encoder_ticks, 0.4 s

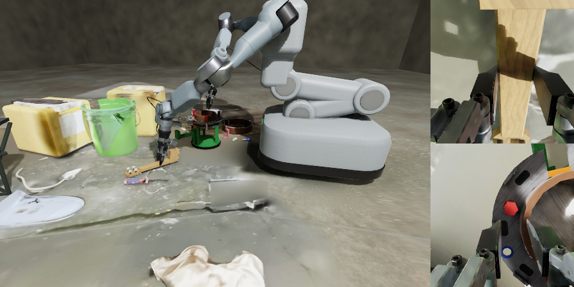R joints 32 68 -94 112 136 -22 46, 365 12 273, 17 17 -97, 63 -78 -2, 26. L joints 15 -67 48 -38 47 -9 52, 573 302 23, 18 20 -96, -76 65 0, 30. Camera 43 1275 603, 20 -89 -40, -98 -22 0
2409,2819,977,3328,3592,1802,2568,26,2218,1288,2589,1611,2588,1951,2640,30

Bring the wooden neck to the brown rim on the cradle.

2409,2819,977,3328,3592,1802,2568,26,2210,1336,2582,1516,2577,1971,2688,0
